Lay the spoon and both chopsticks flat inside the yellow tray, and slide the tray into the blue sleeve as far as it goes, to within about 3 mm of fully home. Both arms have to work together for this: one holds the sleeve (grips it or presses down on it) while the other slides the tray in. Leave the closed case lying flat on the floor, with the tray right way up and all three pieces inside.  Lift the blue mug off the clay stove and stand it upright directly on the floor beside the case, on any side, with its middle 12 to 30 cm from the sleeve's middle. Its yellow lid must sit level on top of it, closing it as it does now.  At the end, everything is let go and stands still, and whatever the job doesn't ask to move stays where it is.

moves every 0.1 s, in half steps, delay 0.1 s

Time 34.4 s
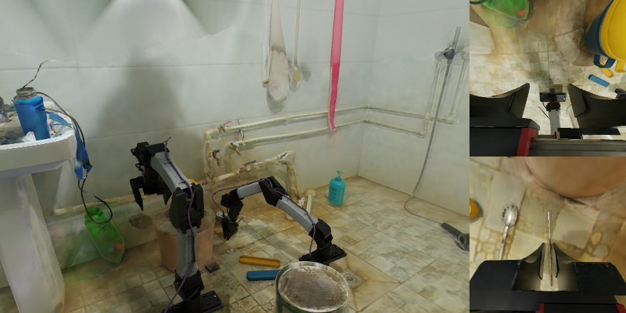C519 R482734601456574450422496562017 L417640519479589540588499548087

R503520512508502497500
R503520512508502497500
R503518512508502497500
R503516512508502497500
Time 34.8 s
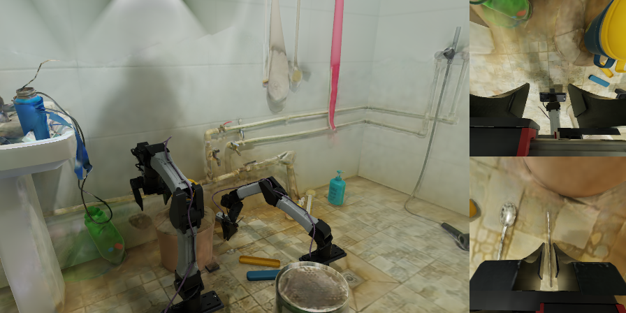C519 R482735601455574450422495562017 L417640519479589540588499548087

R505516508506502496500
R506512504
R506512504
R506512504
R506512504
R506512504
R506512504
R506512504
R506512504
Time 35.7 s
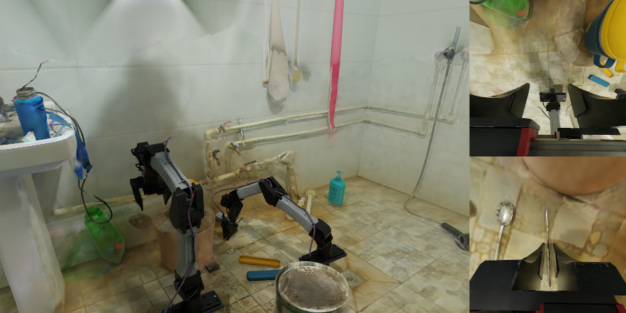C519 R482736602455575451422494562017 L417640519479589540588499548087

R506512504
R506512504
R506510504502502496483
R508512501502502496483
R504510504504500498491
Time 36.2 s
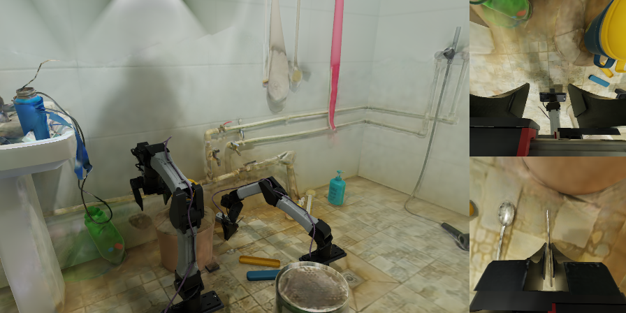C519 R482736602456575451423496563004 L417640519479589540588499548087

R504510506
R504510506
R504510506
R504478504
R504446504
R517402487504512498497
R532358469504524498497
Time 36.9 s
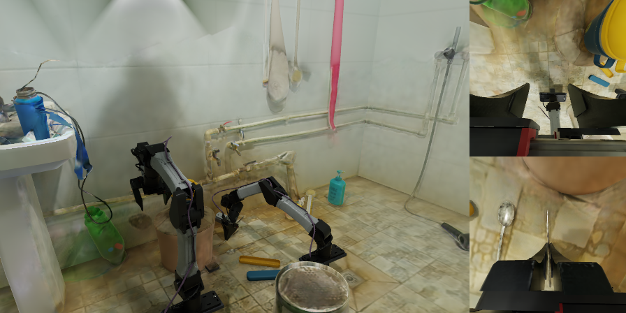C519 R483736601456575451423496563004 L417640519479589540588499548087

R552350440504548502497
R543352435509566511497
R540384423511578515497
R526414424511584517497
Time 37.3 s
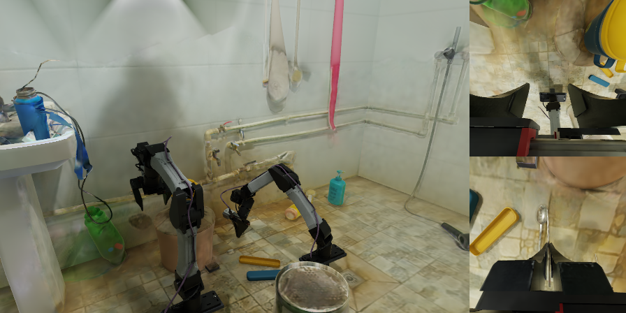C519 R500723588454579459439505579004 L417640519479589540588499548087

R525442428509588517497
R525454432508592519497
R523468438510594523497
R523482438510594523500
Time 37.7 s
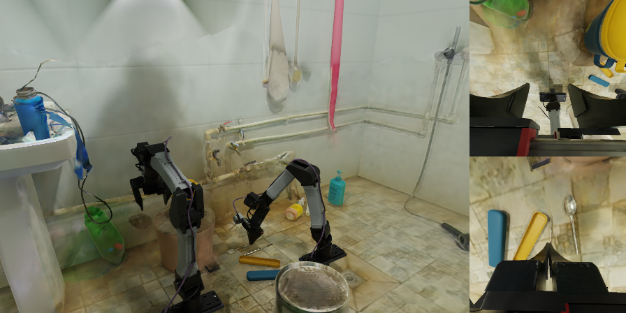C519 R515722569447583481473505596000 L417640519479589540588499548087

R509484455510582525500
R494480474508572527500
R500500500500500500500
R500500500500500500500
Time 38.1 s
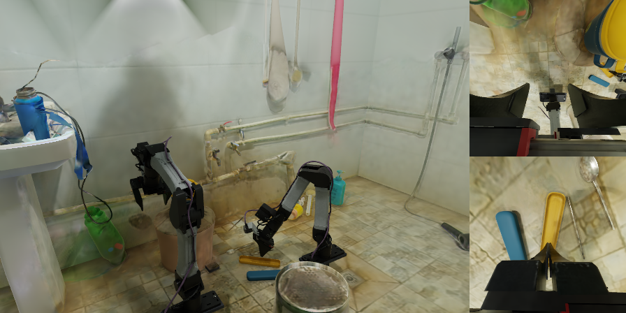C519 R527728556447585501506502600000 L417640519479589540588499548087

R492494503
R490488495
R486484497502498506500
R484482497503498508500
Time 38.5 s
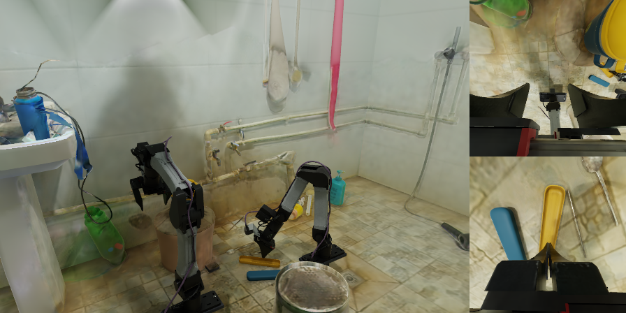C519 R528729557449586500505503600000 L417640519479589540588499548087

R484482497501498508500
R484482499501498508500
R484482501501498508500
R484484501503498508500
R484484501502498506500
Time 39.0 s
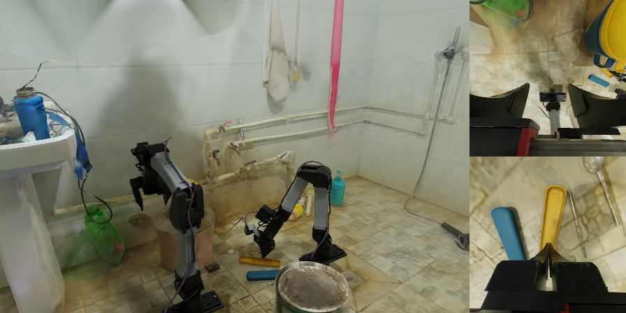C519 R528729557449586500504503600000 L417640519479589540588499548087

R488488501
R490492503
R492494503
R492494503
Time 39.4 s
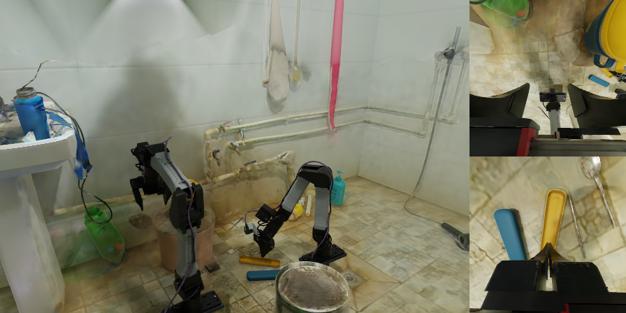C519 R527728557447585500503502600000 L417640519479589540588499548087

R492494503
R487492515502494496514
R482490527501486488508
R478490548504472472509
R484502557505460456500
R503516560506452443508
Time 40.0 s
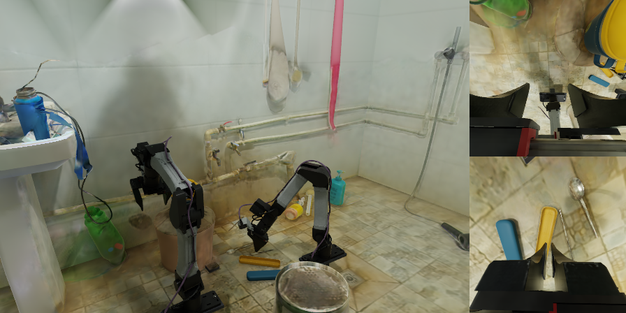C519 R516721564449586500495497600010 L417640519479589540588499548087

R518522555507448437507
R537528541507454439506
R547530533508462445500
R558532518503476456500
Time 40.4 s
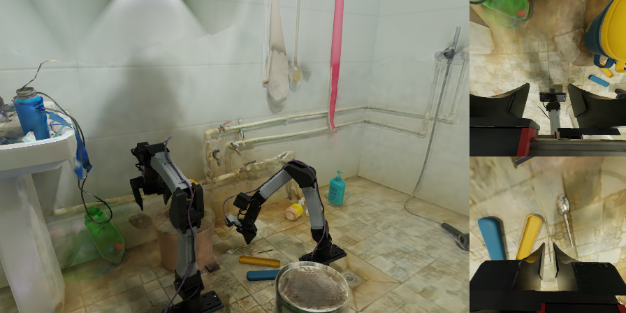C519 R509719572463593497475494597017 L417640519479589540588499548087

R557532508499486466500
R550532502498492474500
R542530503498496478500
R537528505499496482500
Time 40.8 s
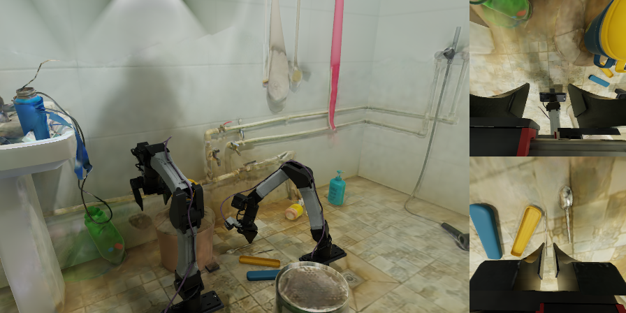C519 R512720573472596496468495594017 L417640519479589540588499548087

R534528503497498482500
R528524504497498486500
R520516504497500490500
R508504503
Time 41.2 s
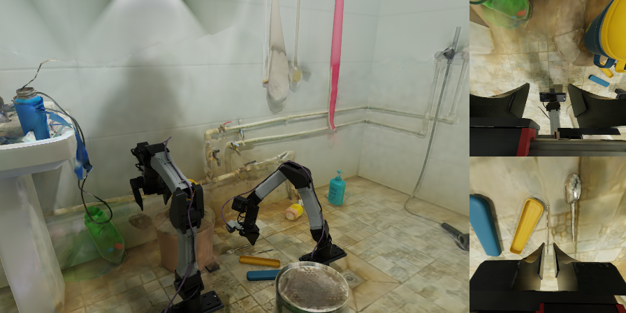C519 R516723573479598495466498594017 L417640519479589540588499548087

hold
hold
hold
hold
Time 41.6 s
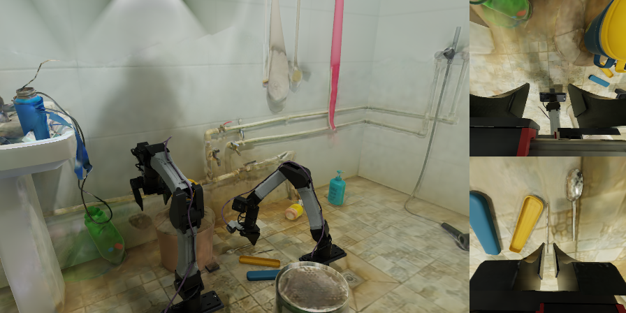C519 R516723574480598495466498594017 L417640519479589540588499548087

hold
R506530500502500496506
R512558501501500492506
R514578501501500490500
R514586503503500492500
R508564503
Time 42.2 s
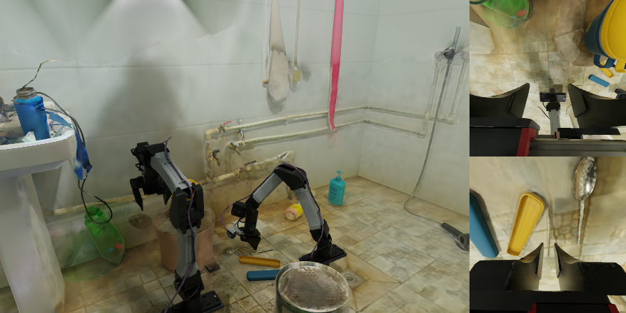C519 R518731574486599493466502594023 L417640519479589540588499548087

R506544504
R500530502504500504500
R500526502504500506500
R504524498
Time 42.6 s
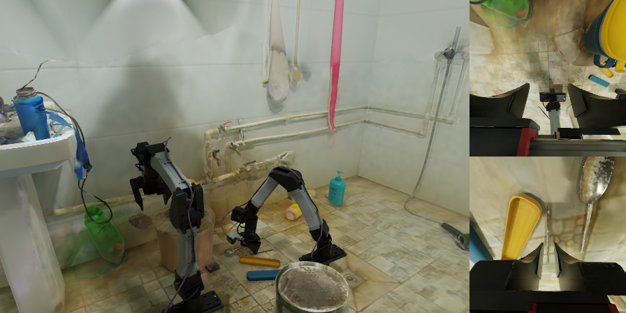C519 R518737574487599495466501594023 L417640519479589540588499548087

R508518497
R506514498
R508512495
R508512495
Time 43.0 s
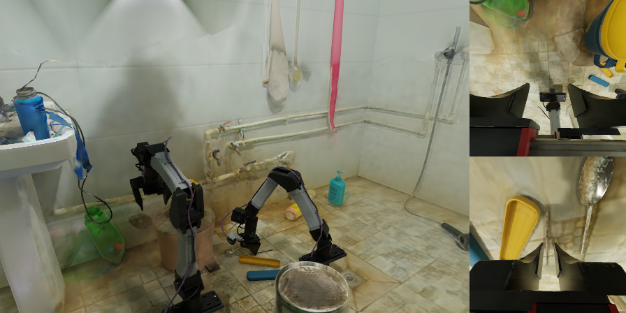C519 R518738574486599495466500594023 L417640519479589540588499548087

R510512495
R508510495
R510510495
R510508495
R510510495
R510510495
R510510495
R510508495
R510508495500500498477
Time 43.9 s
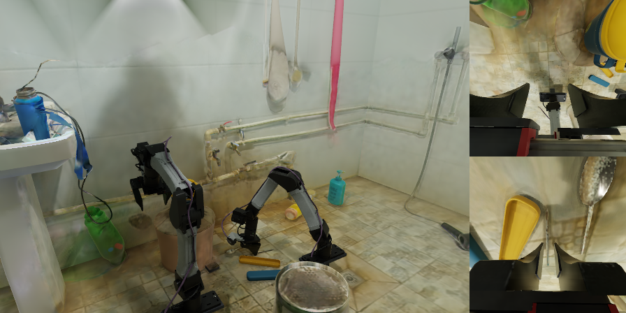C519 R518739574486599495466500594023 L417640519479589540588499548087

R510510495500500498477
R509508491498500498489
R511508489
R511508489
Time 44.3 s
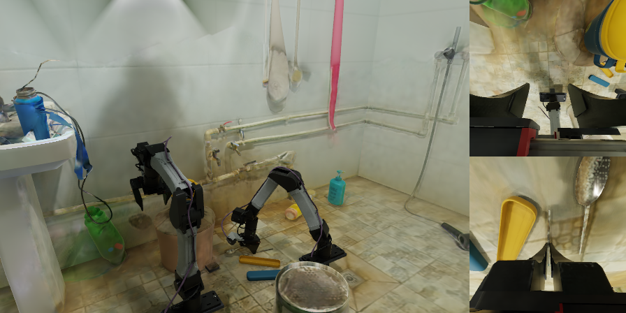C519 R518739575485599497466497594004 L417640519479589540588499548087

R511508489
R511482489
R511454489
R513406483496506496497
R510356477496512498497
R501346460498534502497
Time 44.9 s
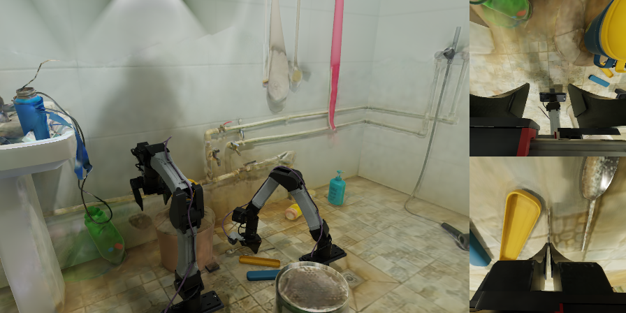C519 R520735574488599496467500594004 L417640519479589540588499548087

R494358444500556506497
R496422426498570502497
R504474417496576498497
R507512433498570498497
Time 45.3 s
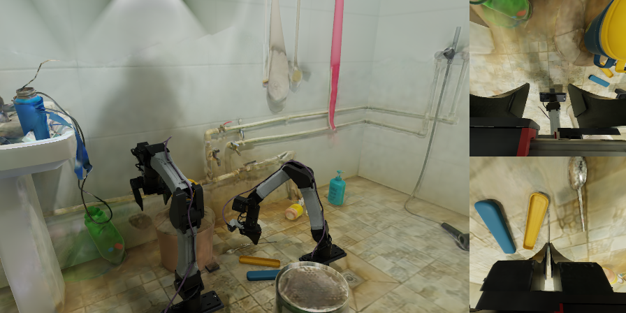C519 R520720567485599499488499599004 L417640519479589540588499548087

R506526449500560500497
R486512475505542508497
R475498492505528510497
R474492498505516510497
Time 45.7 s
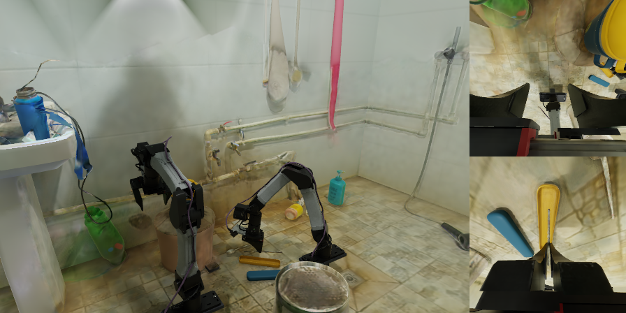C519 R523724559489599501514501599004 L417640519479589540588499548087

R480490500503510508497
R484490499502506506497
R486490497502504506497
R486490499502502504497
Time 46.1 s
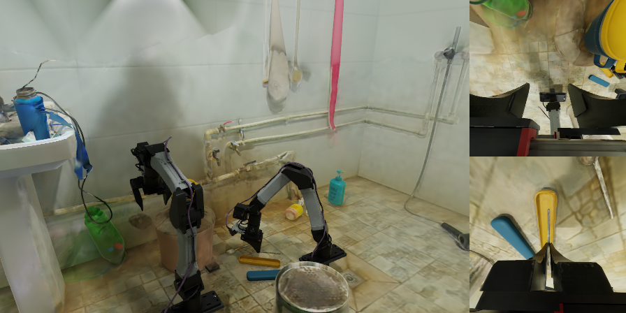C519 R522724559488599502518500598004 L417640519479589540588499548087

R488490499
R490490501
R488490503
R488492503
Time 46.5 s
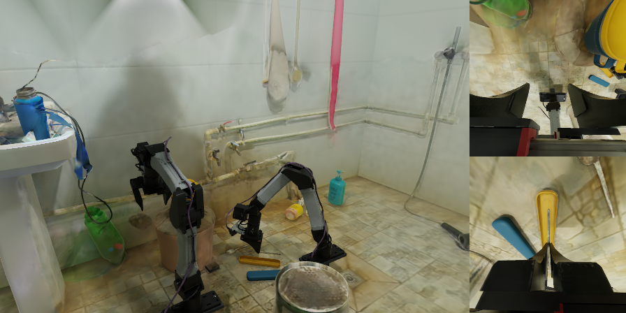C519 R522724559488599502518500598004 L417640519479589540588499548087

R488492503
R490492503
R494494502
R496496502
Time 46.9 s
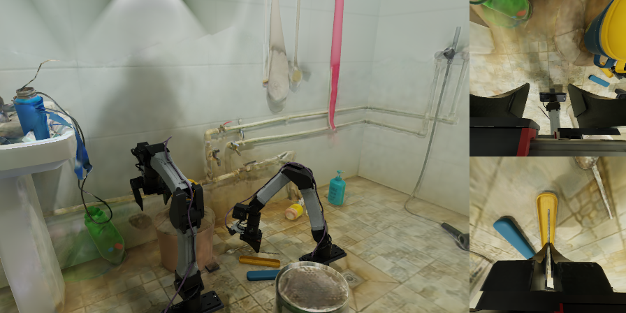C519 R521724559487599503518500598004 L417640519479589540588499548087

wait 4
R498516500
R498532500
R498554498
R502576498
R514586493498500494497
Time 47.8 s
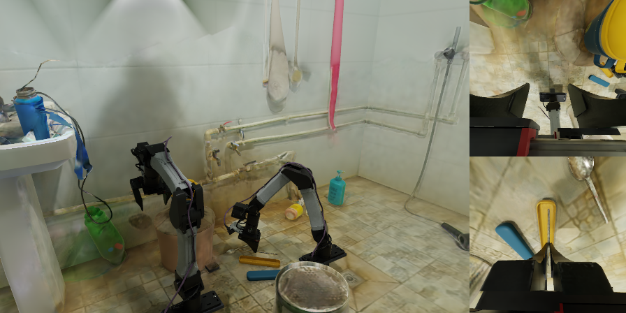C519 R518725560483598504518499598004 L417640519479589540588499548087

R523582490497500492497
R523560490497500492497
R519542492498500494497
R521534492497500492497
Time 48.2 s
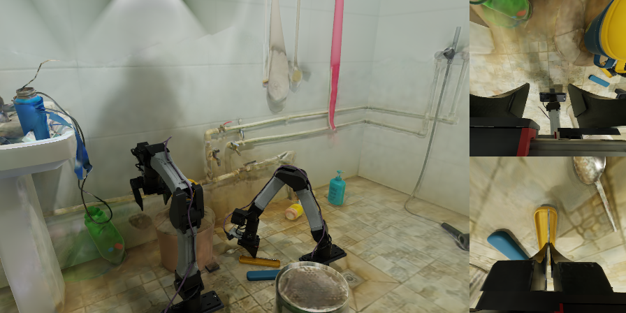C519 R517732560483598504518499598004 L417640519479589540588499548087

R525532490497500490497
R529532490497500488497
R531532490497500488497
R529528490497500490497
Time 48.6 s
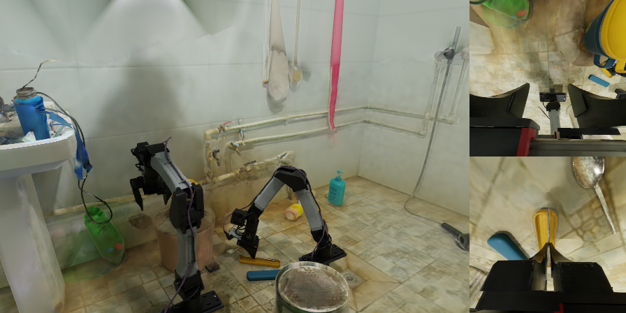C519 R517733560482598504518499598004 L417640519479589540588499548087

R521518492497502492497
R512510495
R512508495
R512506495
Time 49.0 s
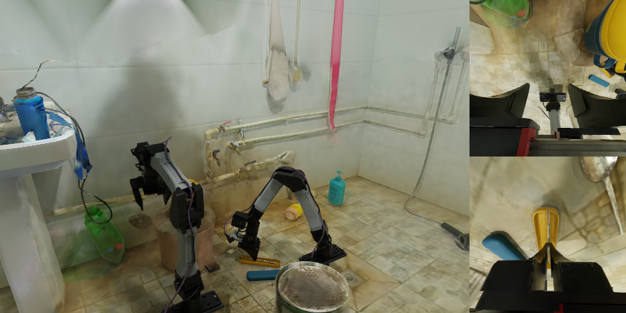C519 R519736560484599504518499598004 L417640519479589540588499548087

R512504497
R512502497
R510502497
R510502497
R510502497
R510502497
R510502497
R510502497
R508502497
R508502497
R508502497
hold
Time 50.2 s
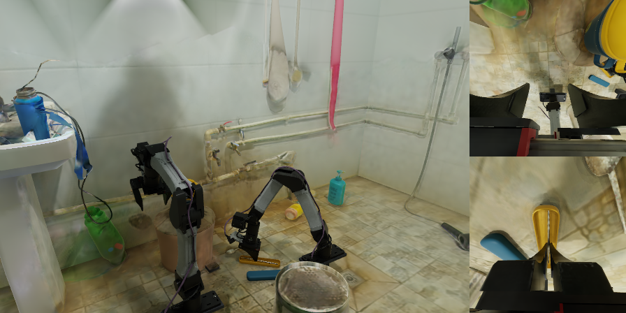C519 R521737559487599503519500598004 L417640519479589540588499548087

R482492505502498506497
R471488508503498512497
R471488508503498512497
R473488508503498512514
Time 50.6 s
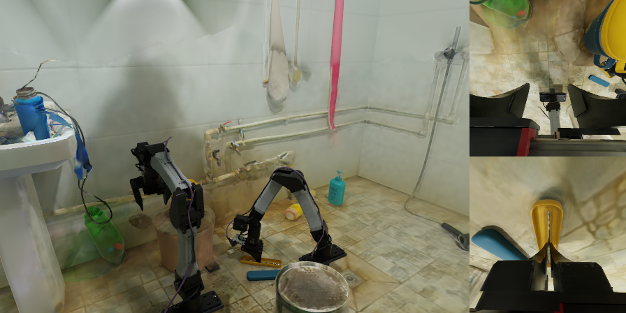C519 R524738558491600502519500598004 L417640519479589540588499548087

R473488508503498512509
R473488508503498510507
R475488508503498510500
R478488506503498508500
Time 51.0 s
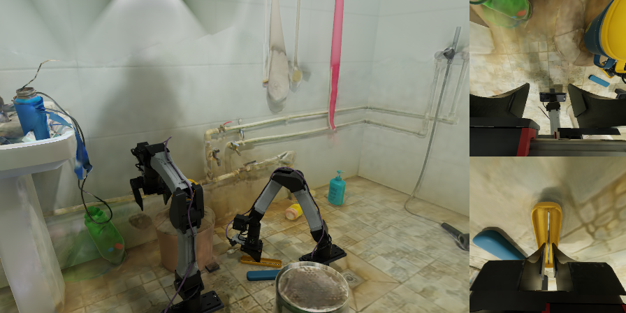C519 R523738558489599502519500598013 L417640519479589540588499548087

R486492505502500506500
R492492503
R494462502
R496432500
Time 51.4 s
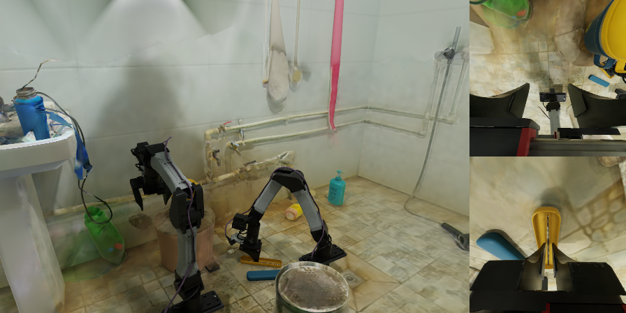C519 R521737559487599503519500598013 L417640519479589540588499548087

R488412533503518508500
R491408561501536508500
R495442591501556508500
R501472612501572508500
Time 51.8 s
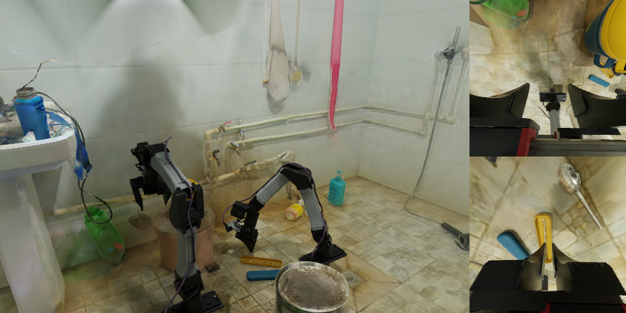C519 R514723565476597507526499597013 L417640519479589540588499548087

R499494616503578508500
R491502617505580510500
R483512622507582510508
R482522626509584509508
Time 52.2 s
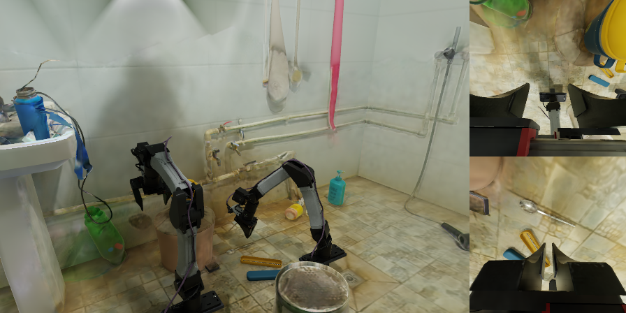C519 R511716584472594520558500581014 L417640519479589540588499548087

R480528630513586509509
R476528634517588511505
R474530636521588508507
R477532640521590508505
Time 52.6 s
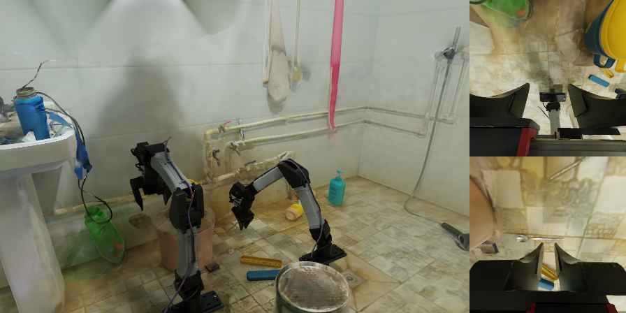C519 R506716602476590536584501554025 L417640519479589540588499548087

R483538640522590504507
R493542639522592502505
R502550632520592494500
R512558625517592491500
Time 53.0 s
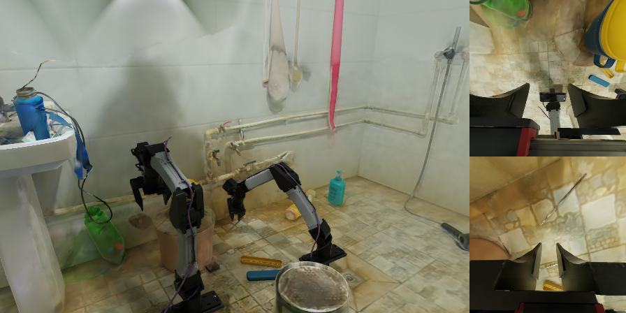C519 R495716627488581557599505512032 L417640519479589540588499548087

R524562600513580487500
R542564573509568483500
R557562536500548480500
R559558514496532478500
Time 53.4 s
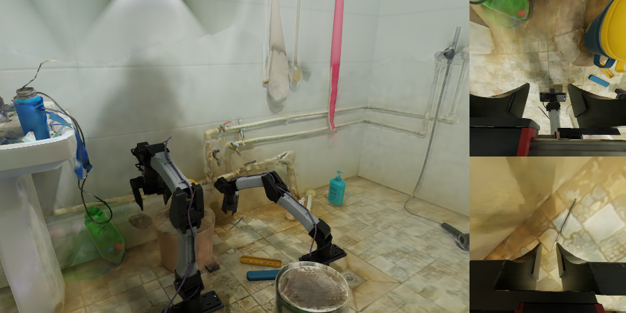C519 R490717641503576565598509485032 L417640519479589540588499548087

R558556500494520478500
R550554500495514482500
R544554503495512484500
R542554503495512484500
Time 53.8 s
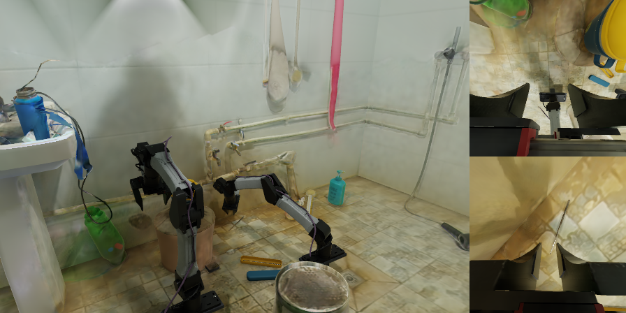C519 R492717641509576564597507478032 L417640519479589540588499548087

R538550501495510486500
R526536500497506490500
R510510501
hold
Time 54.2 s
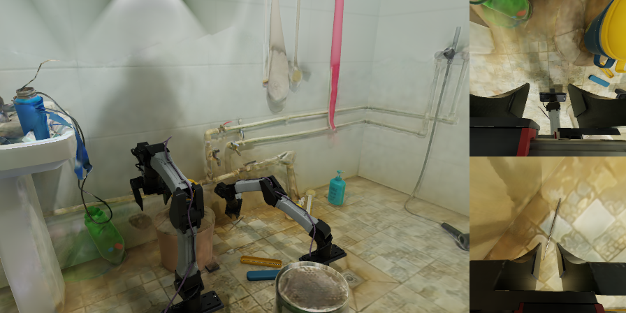C519 R497724642517577562596500474032 L417640519479589540588499548087

hold
hold
R498498496
R498498498
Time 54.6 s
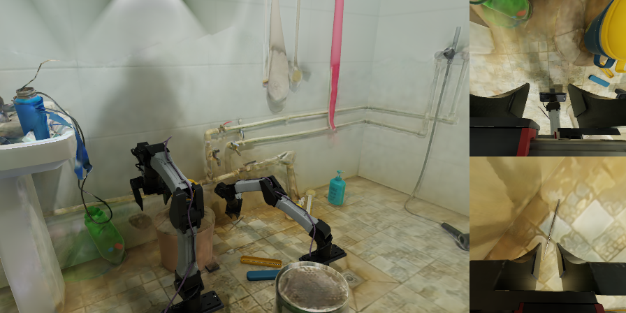C519 R498724642518576562596499473032 L417640519479589540588499548087

R496496498
R494490500
R494490500
R494490500
R494490500
R494490502
R497510514
R502528526
R502544530502496502500
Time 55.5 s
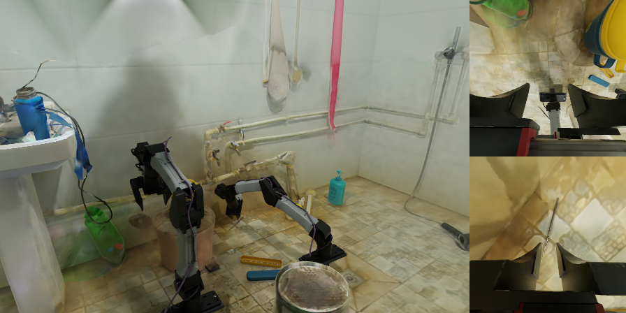C519 R498725641518576562596499473032 L417640519479589540588499548087

R506564530
R508570521
R509576509494496496500
R508570499494496494500
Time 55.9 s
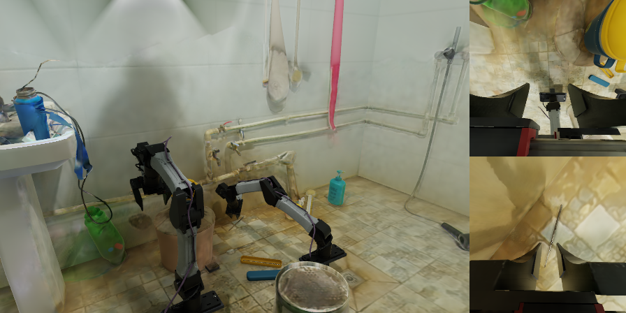C519 R498727646516575564596503473032 L417640519479589540588499548087

R506564498494496496500
R506556498494496496500
R506552498494496496500
R508550497492496495500
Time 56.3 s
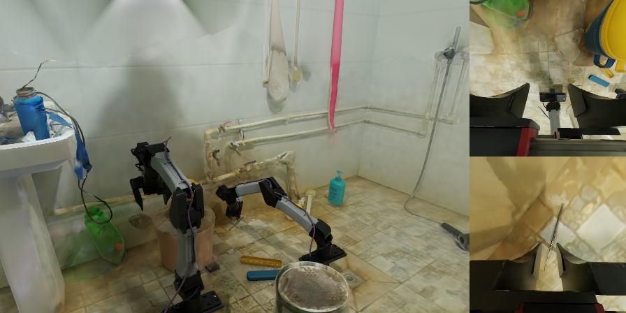C519 R498729646515575565596503473032 L417640519479589540588499548087

R510550495492498495500
R510550495492498495500
R508544495492498497500
R506534498494498496500
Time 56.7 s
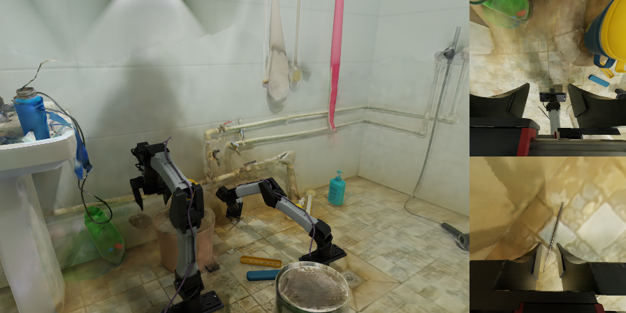C519 R498733645517575564596501473032 L417640519479589540588499548087

R500516502
R496502504
hold
hold
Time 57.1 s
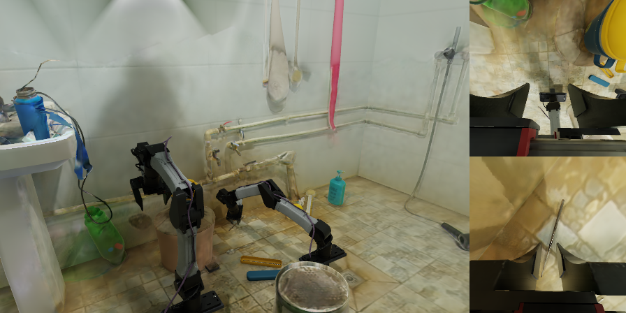C519 R499735646517576563597500474032 L417640519479589540588499548087

hold
hold
hold
R502506498
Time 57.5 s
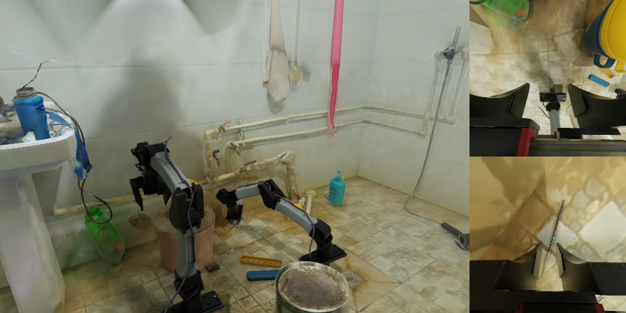C519 R498736646516576563597500474032 L417640519479589540588499548087

R502504498500500500468
R502504498500500500468
R502506498500500500483
R502506496
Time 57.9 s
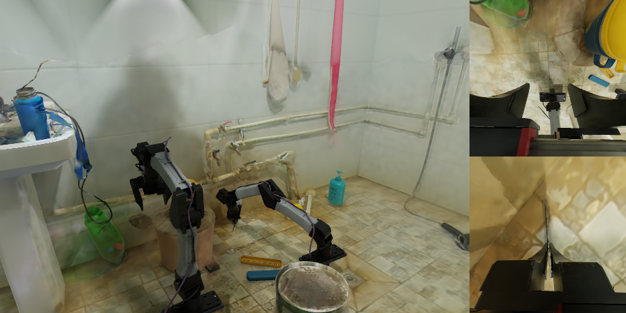C519 R499735646516576563597500474005 L417640519479589540588499548087

R502506496
R502506496
R499480486
R496456474
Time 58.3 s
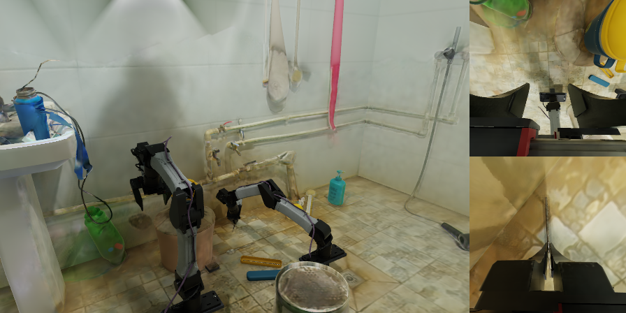C519 R499735646516576563597500474005 L417640519479589540588499548087

R495426460
R492394452
R497370428500486500496
R493352408504474504496
